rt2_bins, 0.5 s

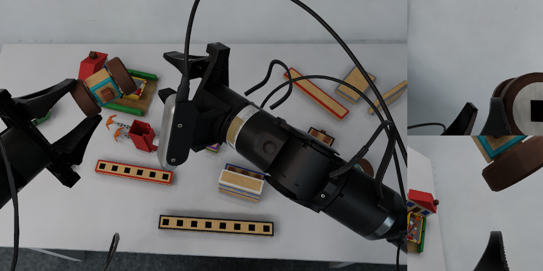R 276 66 438, 68 70 -23, 51 -23 83, 50. L 233 185 442, 83 -51 -21, 42 34 84, 51. Camera 1 -6 849, 41 6 -91, 1 -100 -6

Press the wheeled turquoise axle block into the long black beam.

0 120 111 125 118 135 125 130 104 123 133 186 86 102 232
